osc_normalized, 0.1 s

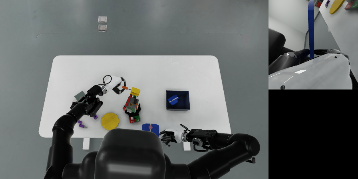R 198 -144 75, -10 99 -10, 50 -4 -86, 7, tips -20 121 199, -21 156 219, -32 110 174, -53 115 167, -72 125 156. L 514 29 98, -12 -73 -68, 93 -32 18, 13, tips 30 117 189, 33 168 199, 39 126 149, 60 131 142, 82 135 135. Camera 15 -40 1221, 40 1 -92, -2 -100 -2

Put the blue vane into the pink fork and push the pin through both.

[0.040, -0.006, 0.022, -0.028, -0.084, 0.076, 1.00, 0.000, 0.000, 0.000, 0.000, 0.000, 0.000, 0.000, 0.000, 0.000, 0.000, 0.000, 0.000, 0.000, 0.000, 0.000, 0.000, 0.000, 0.000, 0.000, 0.000, 0.000, 1.00, 0.000, 0.000, 0.000, 0.000, 0.000, 0.000, 0.000, 0.000, 0.000, 0.000, 0.000, 0.000, 0.000, 0.000, 0.000]
